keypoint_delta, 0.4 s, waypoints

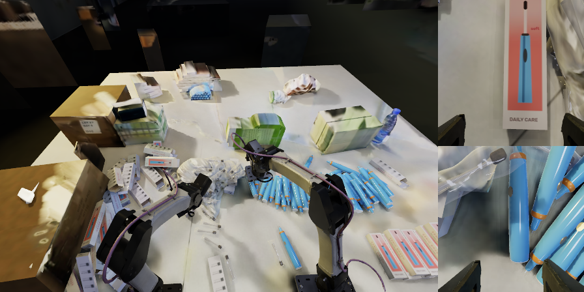R 151 751 524, -5 95 30, 98 0 18, 41. L -175 777 407, -38 84 38, 76 4 65, 65. Camera 882, -2 71 70, 100 2 0

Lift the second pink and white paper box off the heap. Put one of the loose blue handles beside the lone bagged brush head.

R498498511504500499496500497 L498494514503494511497498505
